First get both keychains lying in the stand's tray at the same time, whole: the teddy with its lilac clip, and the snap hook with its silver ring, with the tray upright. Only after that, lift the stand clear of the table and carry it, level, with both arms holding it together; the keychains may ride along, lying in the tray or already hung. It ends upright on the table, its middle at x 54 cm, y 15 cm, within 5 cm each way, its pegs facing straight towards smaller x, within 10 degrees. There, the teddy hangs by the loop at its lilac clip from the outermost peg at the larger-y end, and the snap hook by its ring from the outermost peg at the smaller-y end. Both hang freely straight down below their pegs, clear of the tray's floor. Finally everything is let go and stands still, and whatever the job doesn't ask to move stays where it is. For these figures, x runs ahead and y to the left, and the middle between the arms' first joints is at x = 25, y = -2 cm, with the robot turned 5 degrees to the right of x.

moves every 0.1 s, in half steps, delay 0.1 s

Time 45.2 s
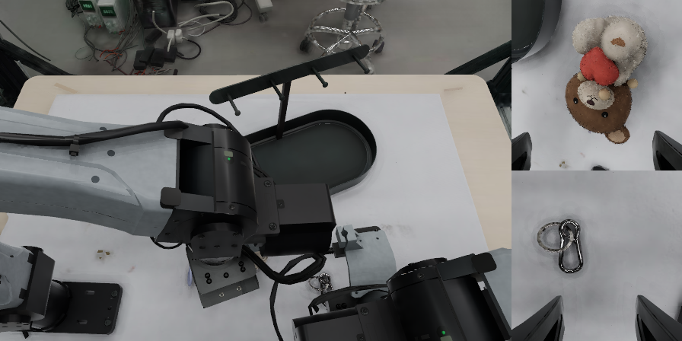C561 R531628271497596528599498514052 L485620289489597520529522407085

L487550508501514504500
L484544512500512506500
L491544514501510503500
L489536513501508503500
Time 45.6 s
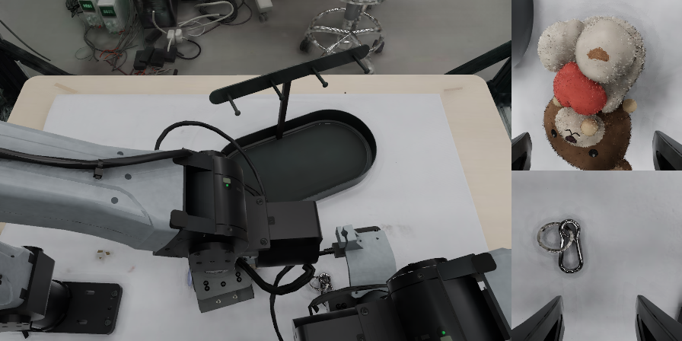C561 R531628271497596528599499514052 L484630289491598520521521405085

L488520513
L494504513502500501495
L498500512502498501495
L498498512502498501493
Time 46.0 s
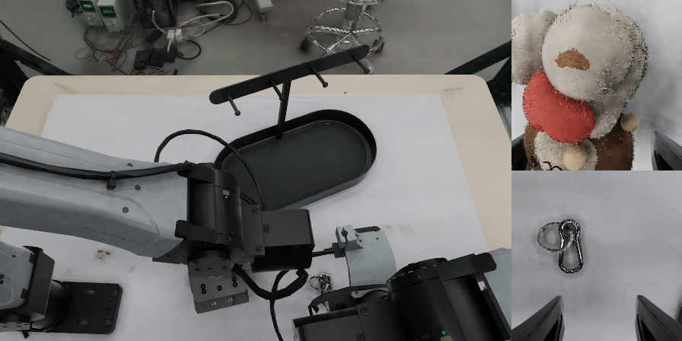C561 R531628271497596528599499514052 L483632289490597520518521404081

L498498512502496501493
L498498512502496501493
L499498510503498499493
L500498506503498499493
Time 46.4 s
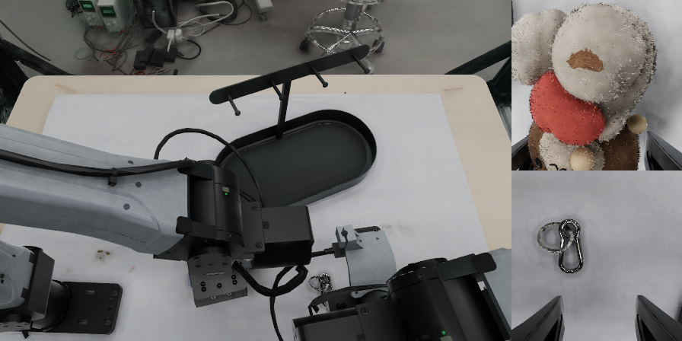C561 R531628271497596528599499514052 L483632290489597520519522404070

L501498504503500499493
L501498503500500500493
L501498503500500500493
L502498501500500500493
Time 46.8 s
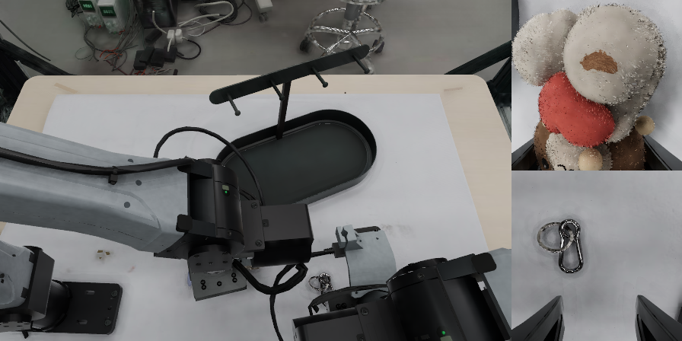C561 R531628271497596528599499514052 L483632291489597521519522404060

L502498501500500500493
L502500501500500500493
L503498499500500500493
L501500498500500500493
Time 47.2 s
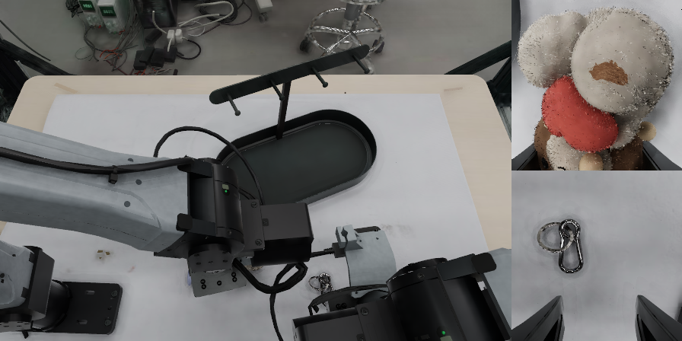C561 R531628271497596528599499514052 L483632291489597521519522404053

L503500499500500500493
L503498499500500500495
L503498499500500500507
L502468501
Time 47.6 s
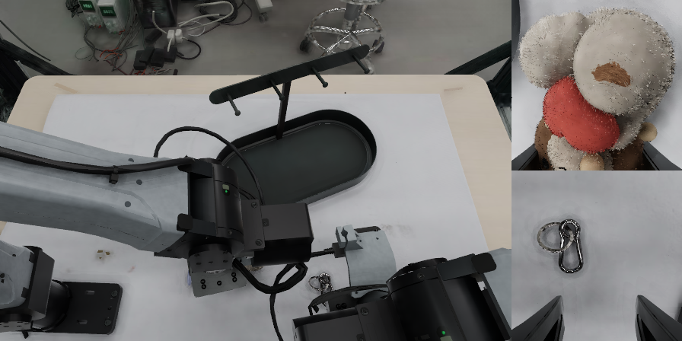C561 R531628271497596528599499514052 L483632291489597521519522404053

L502440501
L505424516506496489500
L509420532509494478500
L498430558517488472500
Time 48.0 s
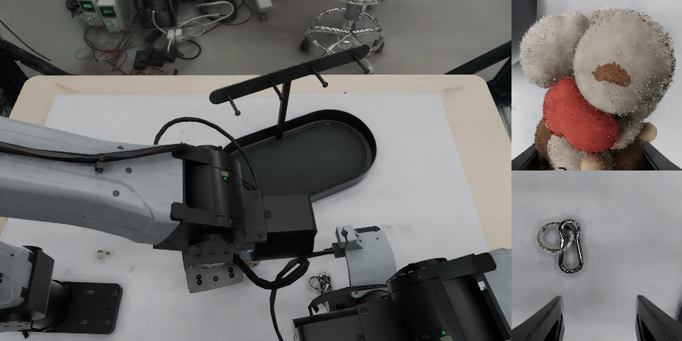C561 R531628271497596528599499514052 L481625292489597521521523405053

L490444572522488471500
L485462560520490477500
R492502504 L479476552518492483500
R485506508500502500500 L477486545514494488500
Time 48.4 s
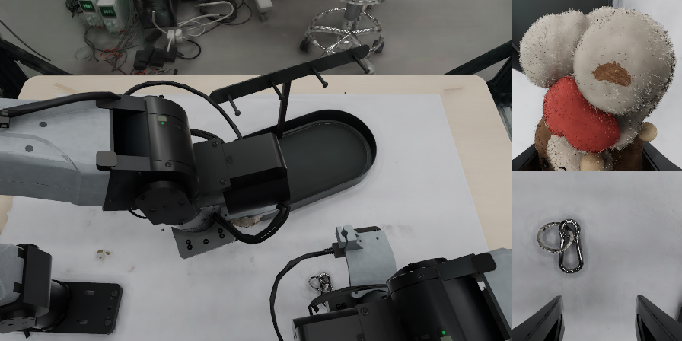C561 R531628271497596528599499514052 L480617302501595530532528409053

R481506509 L478486543514494488500
R480502510499504502500 L480486536512496489500
R480496510 L483488528511496491500
R477494512 L486494517508498494500
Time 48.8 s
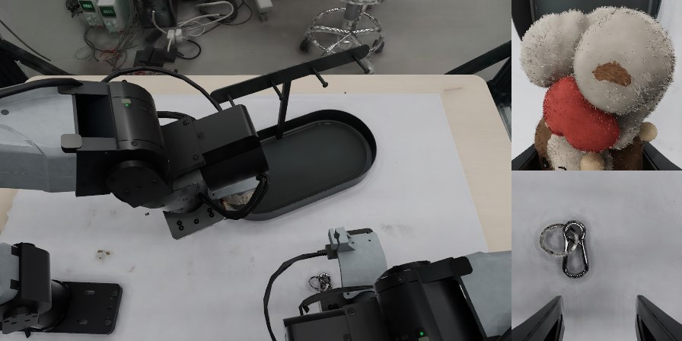C561 R529631272499596528599497513052 L478615308505593536537531413053

R474494511 L491498508
R469494511499504504500 L492498504
R467492511 L492498504
R463490509498504506500 L493498502
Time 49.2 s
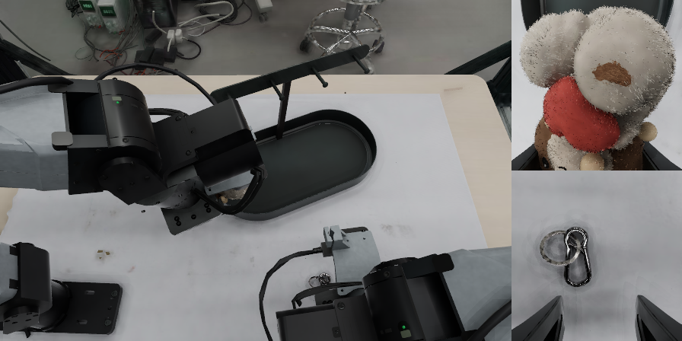C561 R529632273500596528599496512052 L478615309506593537537532413053

R466488508498502506500 L493498502
R470486507498502506500 L496498501
R475484505500502508500
R475484505500502508500
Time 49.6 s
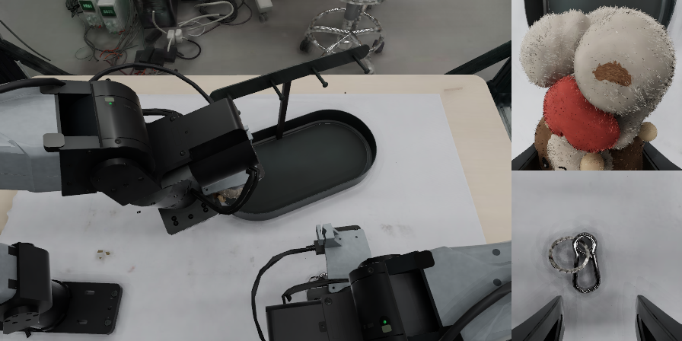C561 R527633273501596528599495511052 L477615309506592538538533413053

R478484504500502508500
R478484504500502508500
R482488503
R489492503
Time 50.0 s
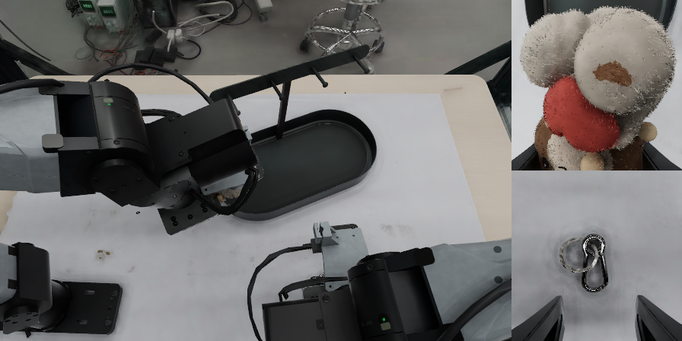C561 R525631273499596528599498511052 L477615309507592538538533413053

R495496503
R497496501
hold
hold
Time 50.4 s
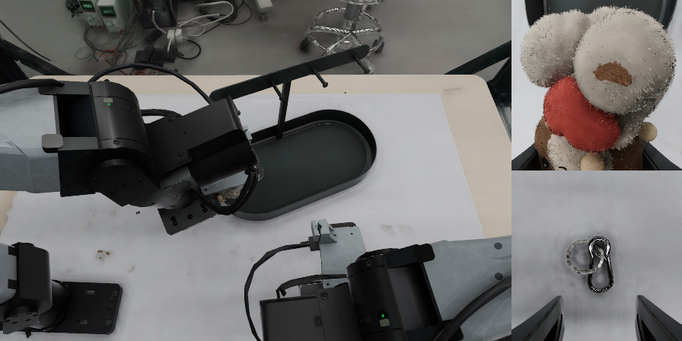C561 R524631274498596528599499510052 L477615309507592538538533413053

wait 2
R499518504
R500538508500502500500
R510546509
R529552507500500485500
R532542504500500485500
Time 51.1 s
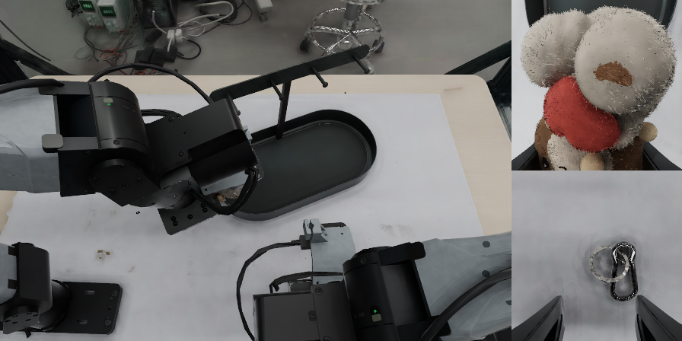C561 R520634275493596527599504509052 L477615309507592538538533413053

R531534501500500487500
R531530501500500487500
R529530501500500487500
R529528501500500487495
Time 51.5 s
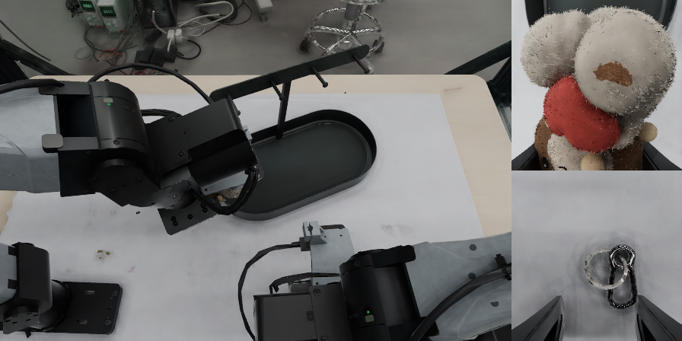C561 R520635275494596527599504510052 L477615309507592538538533413053

R529526501500500487495
R529524501499500489493
R529524501499500489493
R529524501499500489493
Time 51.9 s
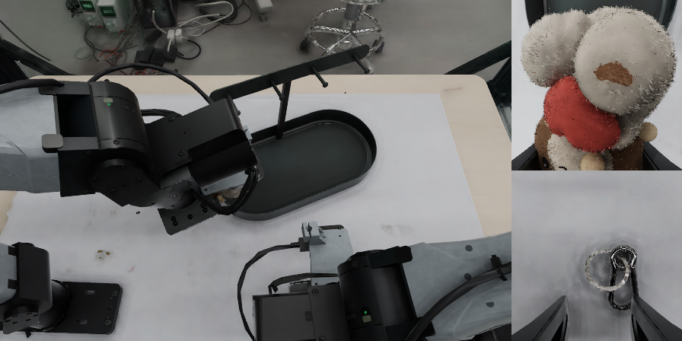C561 R521636275495596527599503510042 L477615309507592538538533413053

R523518499500500492493
R519514500500500494493
R517514499500500494493
R513514498500500494493
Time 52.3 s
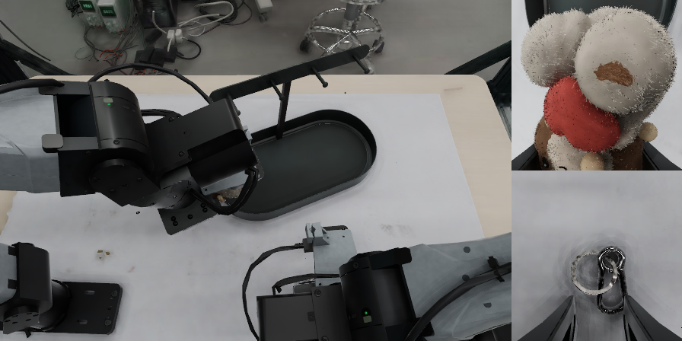C561 R522637275496596528600501510034 L477615309507592538538533413053

R511514499499500496493
R511514499499500496493
R509514497499500496493
R509514497499500497493
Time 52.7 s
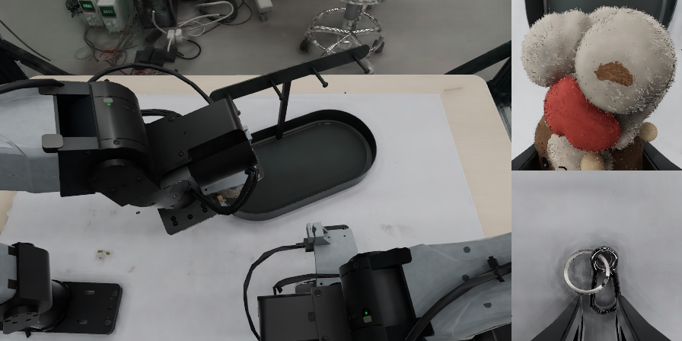C561 R523637275497596528600500510023 L477615309507592538538533413053

R509514497497500497493
R508514496497500497493
R508514494497500497493
R508514494497502497493
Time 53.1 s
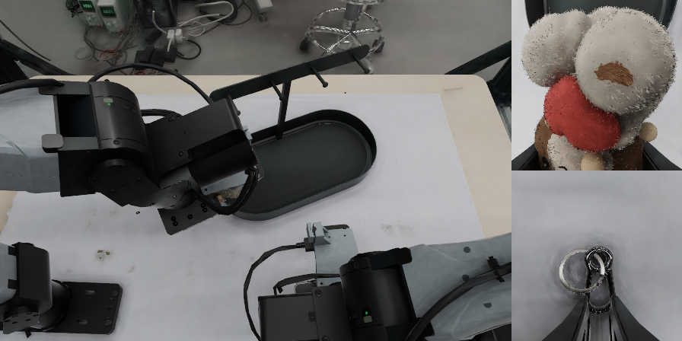C561 R523637276497596529599500510016 L477615309507592538538533413053

R508514494497502497494
R508516494
R510516495
R510516495
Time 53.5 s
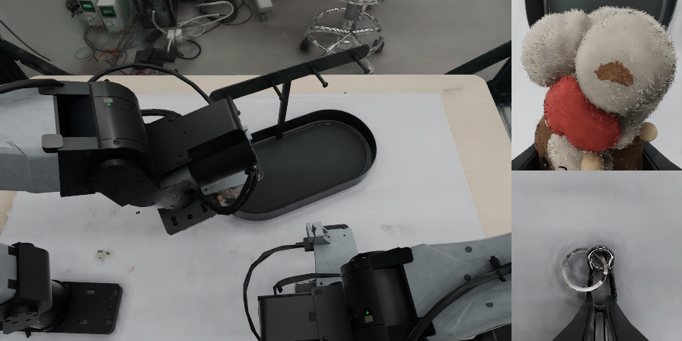C561 R523637276496596529599501510010 L477615309507592538538533413053

R510516495
R512480495
R511444497
R515422517502496501500
R496410539505490516500
R509428559510482514500
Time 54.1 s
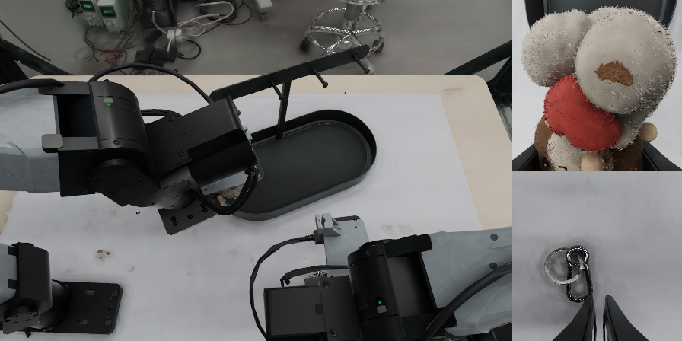C561 R527628278500596529599497510010 L477615309507592538538533413053

R520444571516476509500
R529456574519472506500
R532472558517474499500
R541482557516474495500
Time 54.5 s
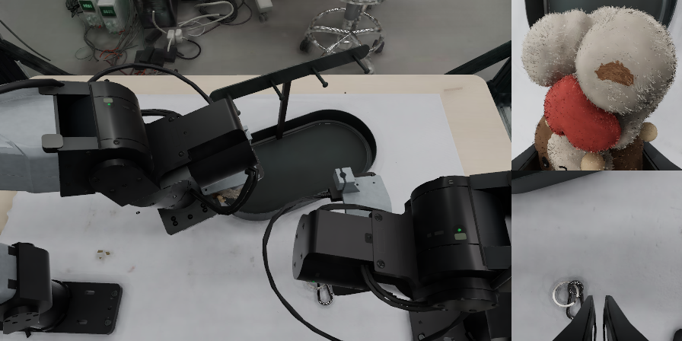C561 R530620289490593535598504518010 L477615309507592538538533413053

R544486560518472495500
R549484566520470498500
R539486550516472497500
R535492541514472494500
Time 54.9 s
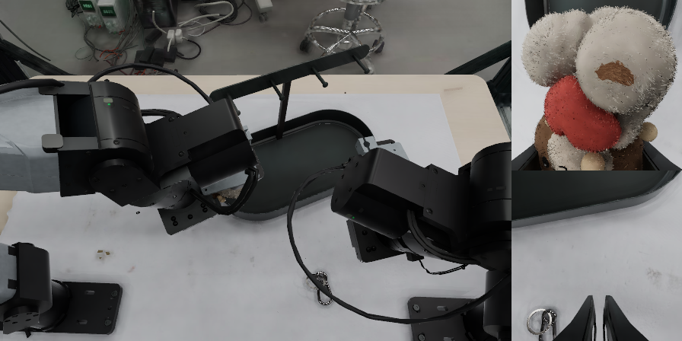C561 R537617300486590542597504526010 L477615309507592538538533413053

R530498532510474495500
R528500525508476496500
R519502519505476497500
R515504513503478499500
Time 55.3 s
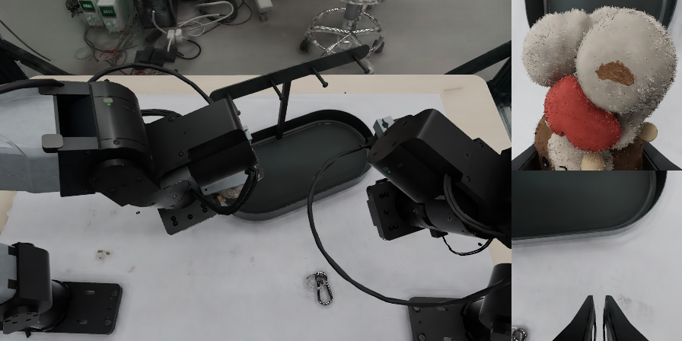C561 R542616307483587547595501533010 L477615309507592538538533413053

R510504507501482498500
R505504504500484500500
R503504503499486502500
R505504504499486502500
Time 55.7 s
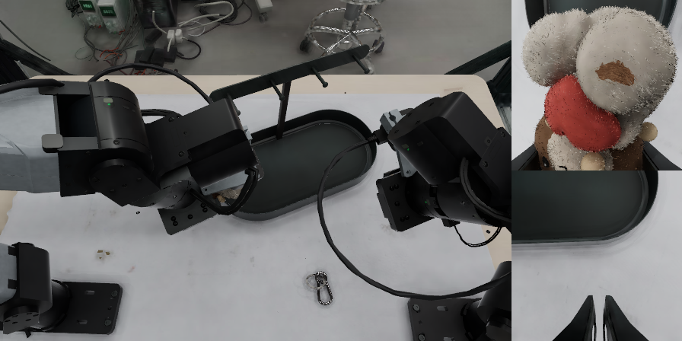C561 R545615309482586547593499537010 L477615309507592538538533413053

R505504504499488502500
R500504500499488502500
R497506495499490502500
R494506492499492504500
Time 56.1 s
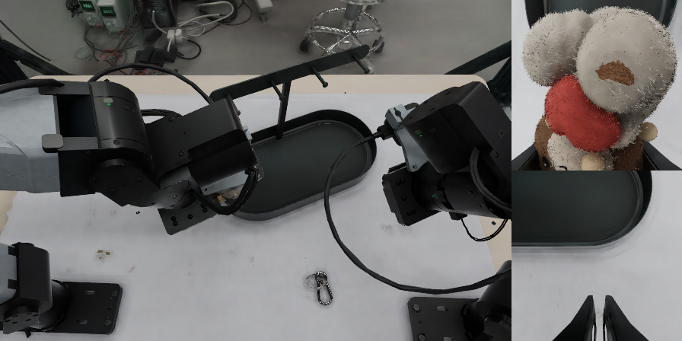C561 R546615311481586548592498540010 L477615309507592538538533413053

R494504492497494503500
R494504494497496503500
R495504494
R497504495
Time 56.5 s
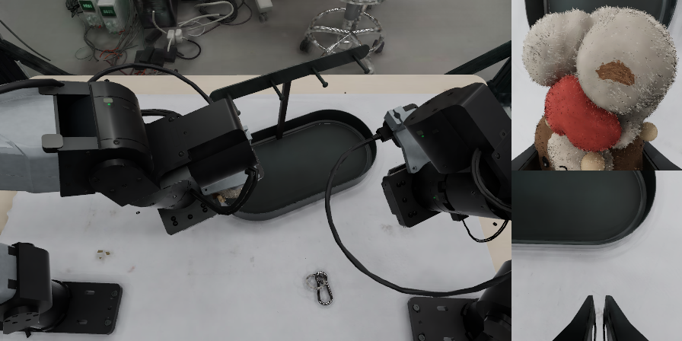C561 R546615311479586547591499542010 L477615309507592538538533413053

R497502495
hold
hold
hold
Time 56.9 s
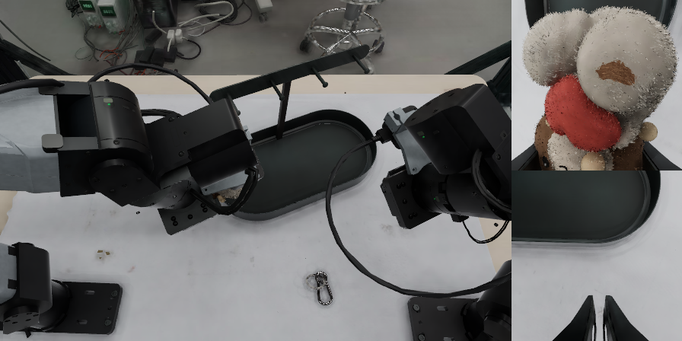C561 R546616310478586546590500543010 L477615309507592538538533413053

R482506478494508498540
R462512454488514498540
R453512441486524498521
R468500467494528500500
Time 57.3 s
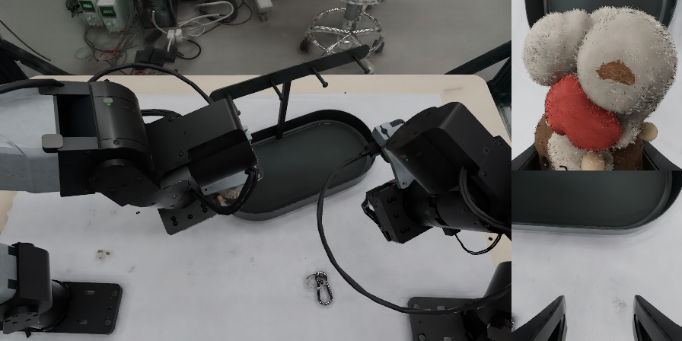C561 R541620302481590539589500545050 L477615309507592538538533413053

R464486474499536504500
R458486468499536504500
R445488455497536503500
R460488473499534504500
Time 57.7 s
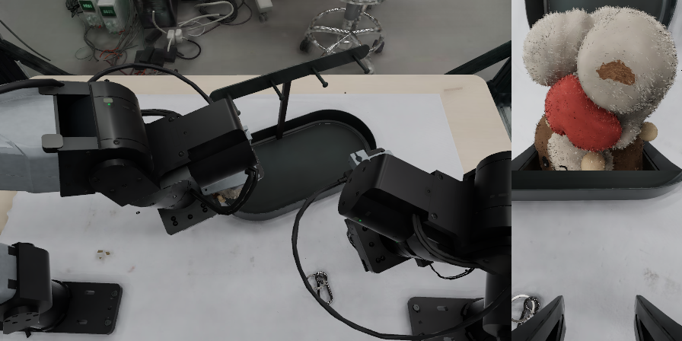C561 R535622293489593535593498536050 L477615309507592538538533413053

R462490469498534506500
R456492459498532508500
R448500444494530505500
R460496462498528506500
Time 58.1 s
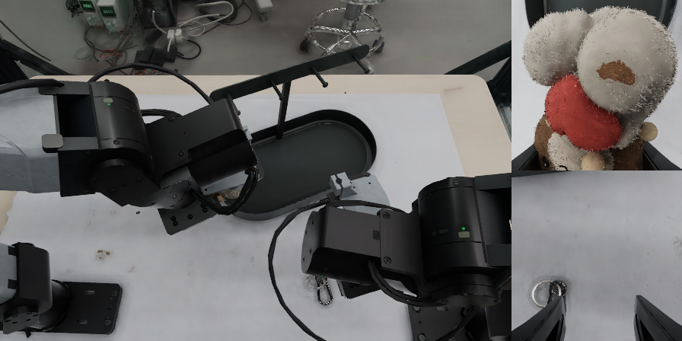C561 R531624286493594532596498527050 L477615309507592538538533413053

R461500463496528507500
R463502463494524505500
R465506459492522504500
R467504464494518505500
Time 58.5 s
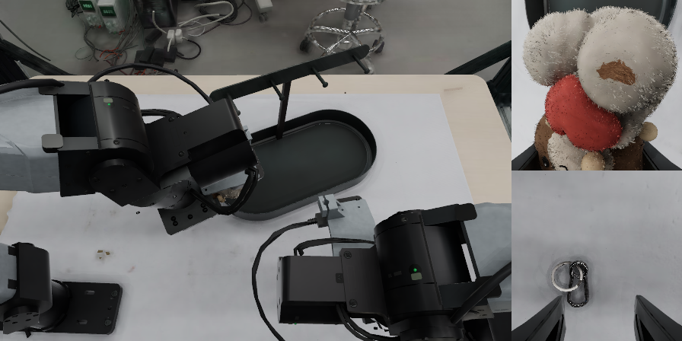C561 R527627280498595530599497517050 L477615309507592538538533413053

R472498475496514505500
R475500486498510506500
R477504493500508506500
R481508494501504504500
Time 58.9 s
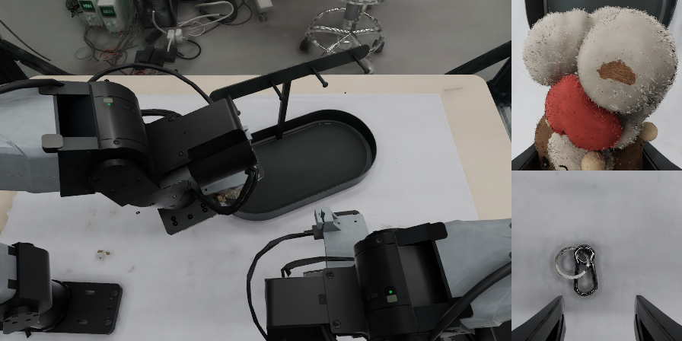C561 R525629276499596527599498510050 L477615309507592538538533413053

R487512496
R491514495
R497518495
R501520496
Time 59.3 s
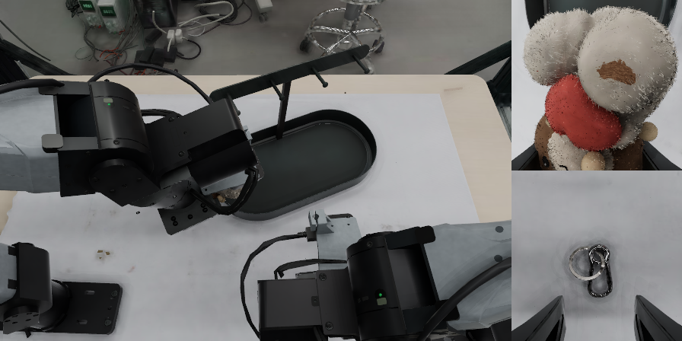C561 R523631276497596526600501510050 L477615309507592538538533413053

R505516497
R505510497
R503506499
R503506499
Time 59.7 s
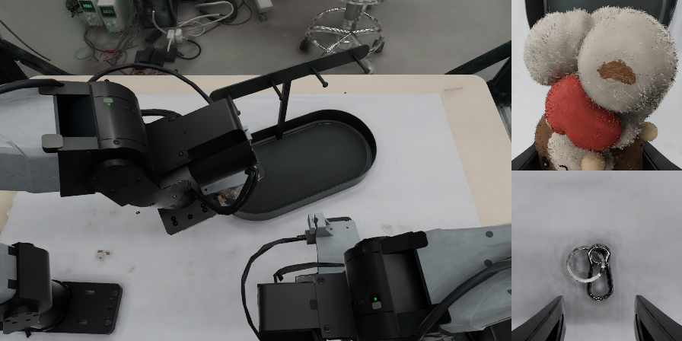C561 R523632276497596526600500510050 L477615309507592538538533413053

R503504499
R503504499
R503504499
hold
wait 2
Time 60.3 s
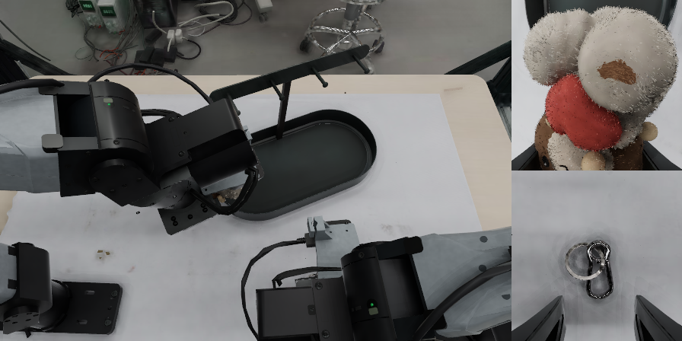C561 R523633275498596526600499509051 L477615309507592538538533413053

hold
hold
hold
hold
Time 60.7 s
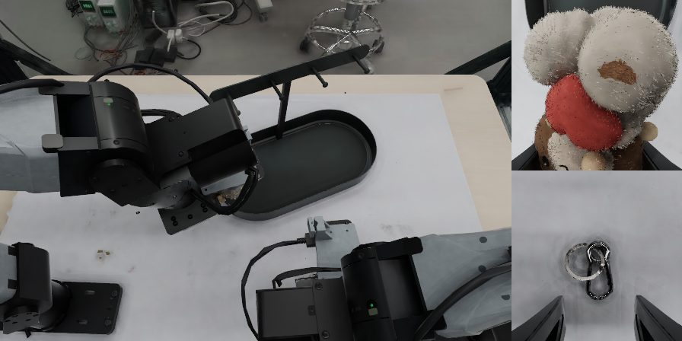C561 R523633275498596527600499509051 L477615309507592538538533413053

hold
hold
hold
R500506500500502500495
R497512501500502500495
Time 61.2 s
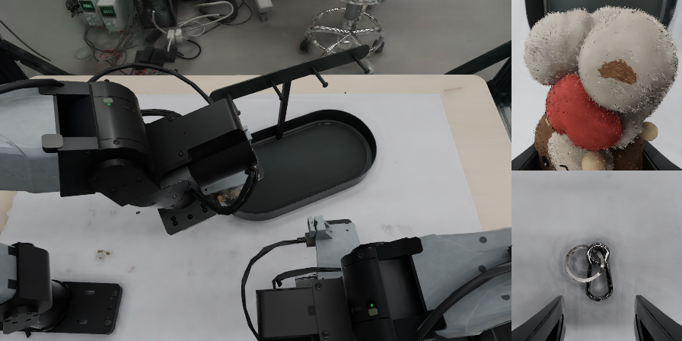C561 R523633275499596527600499509049 L477615309507592538538533413053

R497512501500502500493
R497512501499502502495
R496514501
R497512501
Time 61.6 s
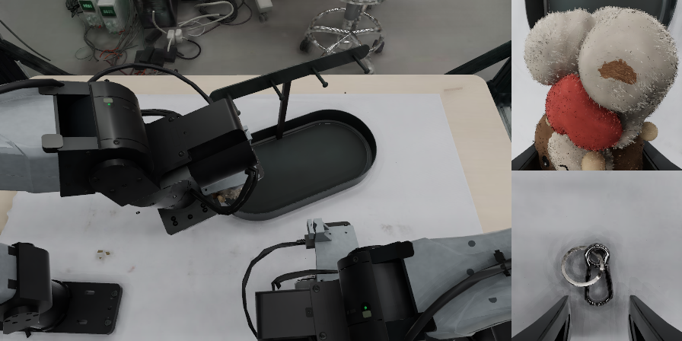C561 R523635275499596527600499509042 L477615309507592538538533413053

R498510499
R498508499
R497508501
R497508501
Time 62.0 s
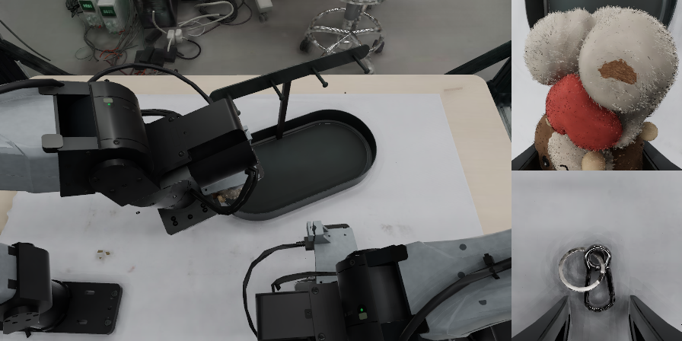C561 R523637275499596528600499508042 L477615309507592538538533413053

R497508501
R497508501
R498510499
R500500500
